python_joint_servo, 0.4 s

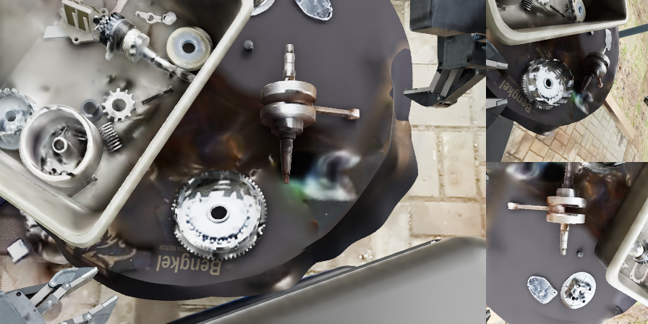R joints 11 -51 3 -142 13 57 66, 361 -248 147, 34 40 -85, 92 -34 20, 107. L joints -17 105 -71 -145 41 -1 -7, 202 182 134, 26 -72 -64, -94 -34 0, 32. Camera 157 22 797, 20 -7 -98, -31 -95 0
right.servo_j([0.194, -0.883, 0.049, -2.480, 0.234, 0.997, 1.155])
right.gripper.move(0.107)
left.servo_j([-0.288, 1.829, -1.237, -2.538, 0.715, -0.015, -0.130])
left.gripper.move(0.032)

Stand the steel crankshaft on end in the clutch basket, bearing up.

right.servo_j([-0.078, -0.995, 0.362, -2.396, 0.296, 0.890, 1.284])
left.servo_j([-0.246, 1.835, -1.210, -2.529, 0.714, -0.034, -0.128])
